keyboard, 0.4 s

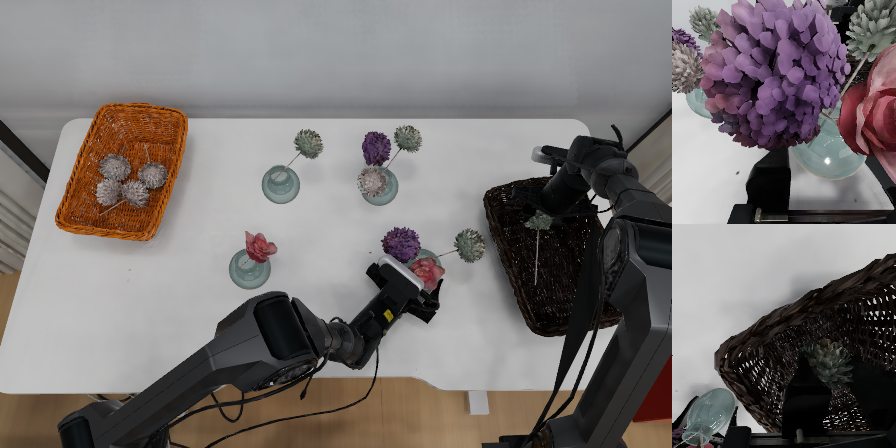R 397 831 408, 2 100 3, 96 -1 -27, 39. L 172 877 319, 62 31 72, 75 1 -66, 80. Camera 907, 1 90 43, 100 -1 0

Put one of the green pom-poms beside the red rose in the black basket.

R> f7 s1 x11 L> x11
